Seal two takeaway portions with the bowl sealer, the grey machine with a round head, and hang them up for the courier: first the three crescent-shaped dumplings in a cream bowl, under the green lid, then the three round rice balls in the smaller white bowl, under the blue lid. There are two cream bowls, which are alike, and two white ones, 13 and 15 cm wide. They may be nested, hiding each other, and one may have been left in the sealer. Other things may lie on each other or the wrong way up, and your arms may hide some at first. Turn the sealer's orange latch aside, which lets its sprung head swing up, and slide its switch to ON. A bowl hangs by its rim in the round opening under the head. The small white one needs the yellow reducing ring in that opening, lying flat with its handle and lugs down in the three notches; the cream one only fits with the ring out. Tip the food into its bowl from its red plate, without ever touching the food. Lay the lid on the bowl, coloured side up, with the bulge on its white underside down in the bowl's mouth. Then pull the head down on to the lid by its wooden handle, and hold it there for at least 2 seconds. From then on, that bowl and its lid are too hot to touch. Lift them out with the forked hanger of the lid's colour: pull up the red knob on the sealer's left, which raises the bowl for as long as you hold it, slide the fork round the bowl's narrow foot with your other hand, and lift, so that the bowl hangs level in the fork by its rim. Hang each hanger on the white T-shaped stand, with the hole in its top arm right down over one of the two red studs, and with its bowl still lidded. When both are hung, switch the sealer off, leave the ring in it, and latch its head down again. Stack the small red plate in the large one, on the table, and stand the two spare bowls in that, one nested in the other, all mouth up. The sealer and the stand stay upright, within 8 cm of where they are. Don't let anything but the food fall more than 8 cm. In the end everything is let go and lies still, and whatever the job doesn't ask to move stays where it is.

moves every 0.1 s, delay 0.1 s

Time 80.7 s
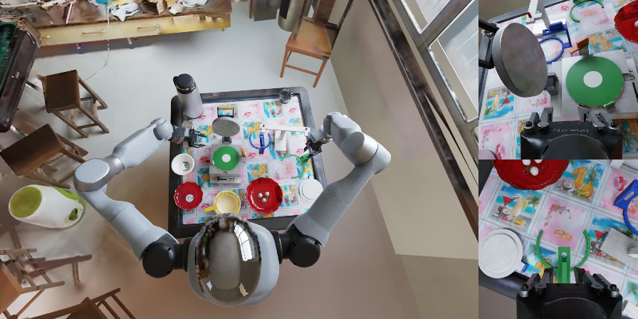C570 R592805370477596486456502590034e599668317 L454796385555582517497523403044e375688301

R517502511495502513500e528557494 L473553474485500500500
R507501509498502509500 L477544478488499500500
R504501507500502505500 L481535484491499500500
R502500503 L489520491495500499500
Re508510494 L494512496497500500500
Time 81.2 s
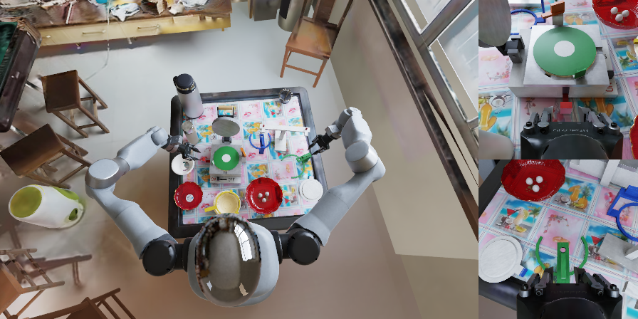C570 R596805373460589480457501590034e608688316 L443817373556583500497501400044e377697304

Re507508494 L498505500e507496507
L501502501e506494506
L499500502
L499500503
L500500502
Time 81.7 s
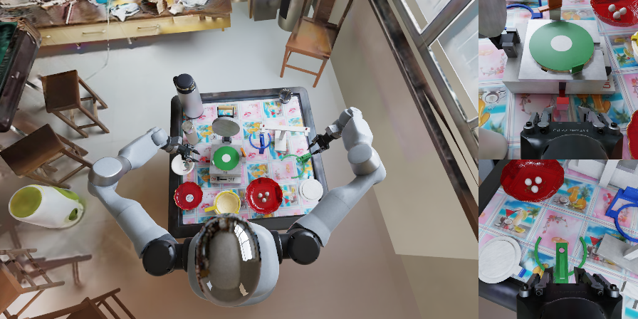C570 R596805373459589480457501590034e610690315 L442819372555583498497499400044e379698306

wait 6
R496509498 L506509501
R493519496500499501500 L512518501
R490522494 L515522499
R490521495 L513520499
R491514497e502512499 L509514501e513501511
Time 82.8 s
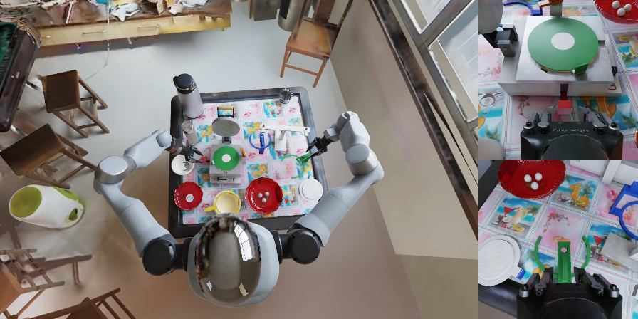C570 R595812371459589480457501590034e610693315 L446826372555583498497499400044e382700309

R493510496e504511497 L506510500e513496511
R494504500 L500505500
R497502500 L498501501
hold
hold
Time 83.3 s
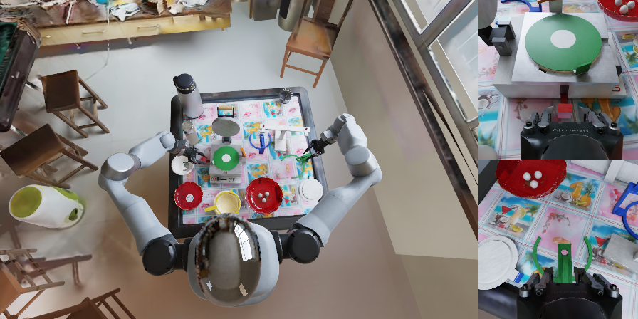C570 R593815370459589479457501590034e611696315 L448829372555583498497499400044e386701312

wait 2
R499500500500500500465 L500500500500500500460
R499500500499500500465 L500500500500500500460
R499500500500499500476 L500500500500500500466
R499500501500499500492 L500500500500501500478
R499500501500500500492 L500500500500501500477
